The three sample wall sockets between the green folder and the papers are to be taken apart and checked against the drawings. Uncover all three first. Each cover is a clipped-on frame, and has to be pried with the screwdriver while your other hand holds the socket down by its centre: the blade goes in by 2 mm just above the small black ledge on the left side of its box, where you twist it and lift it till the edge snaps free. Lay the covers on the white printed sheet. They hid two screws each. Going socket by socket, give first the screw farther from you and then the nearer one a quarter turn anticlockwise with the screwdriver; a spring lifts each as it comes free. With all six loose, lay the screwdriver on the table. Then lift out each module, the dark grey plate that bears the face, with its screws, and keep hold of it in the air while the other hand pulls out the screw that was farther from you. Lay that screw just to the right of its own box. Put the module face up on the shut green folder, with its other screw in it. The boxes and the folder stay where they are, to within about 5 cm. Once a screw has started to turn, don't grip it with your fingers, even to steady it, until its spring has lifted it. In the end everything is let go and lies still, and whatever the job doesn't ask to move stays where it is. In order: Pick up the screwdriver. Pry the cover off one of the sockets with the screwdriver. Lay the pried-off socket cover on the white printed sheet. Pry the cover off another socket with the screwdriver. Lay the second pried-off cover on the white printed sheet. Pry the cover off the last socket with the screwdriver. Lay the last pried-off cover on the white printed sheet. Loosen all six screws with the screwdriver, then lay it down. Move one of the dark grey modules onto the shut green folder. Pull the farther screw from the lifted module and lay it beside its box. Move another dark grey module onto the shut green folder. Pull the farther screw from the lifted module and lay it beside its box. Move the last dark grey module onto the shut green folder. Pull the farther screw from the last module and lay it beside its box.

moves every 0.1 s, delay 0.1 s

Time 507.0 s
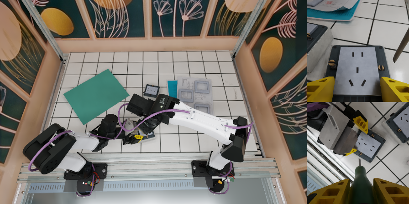C561 R494682323478596518570503572026 L487720330587544521524499403050

R503500504507507502490 L486527487490498510500
R501498504507505503490 L486526487490498510500
R501496505507504503490 L486527488489498510500
R499492508508503504490 L486527488489498510500
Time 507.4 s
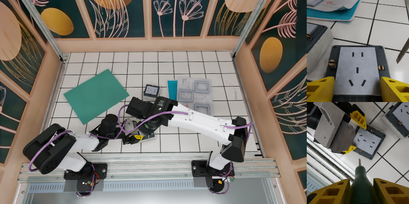C561 R495685322481597518572502569026 L487720330587544521524499403050

R499491508508503504490 L486527488490498510500
R499491508508502504490 L486527487489498510500
R499491508508502504490 L486527488489498510500
R499491508507502504490 L486527488489498510500
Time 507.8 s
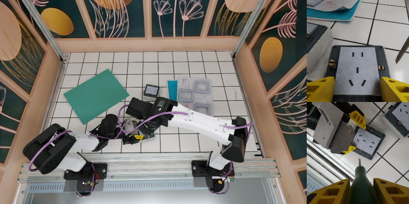C561 R495685323481596519573501569026 L487720330587544521524499403050

R499493506506502503490 L486527488490498510500
R499496504504501502490 L486527487489498510500
L486527487489498510500
L486527487489498510500
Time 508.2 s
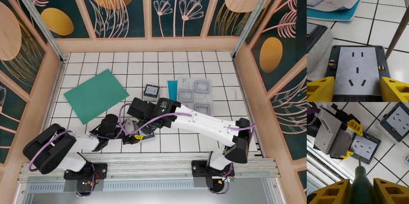C561 R495683324478594525574499567026 L487720330587544521524499403050

L486527487490498510500
L486527488489498510500
L486527488490498510500
R498501500 L486527488489498510500
R496501500 L486527487489498510500
R495501500 L486527488490498510500
R494501501 L486527488490498510500
R494501501 L486527488489498510500
R494501501 L486527488489498510500
R494501501 L486527488489498510500
R494501501 L486527487489498510500
R494501501 L486527487489498510500
R495501501 L486527487489498510500
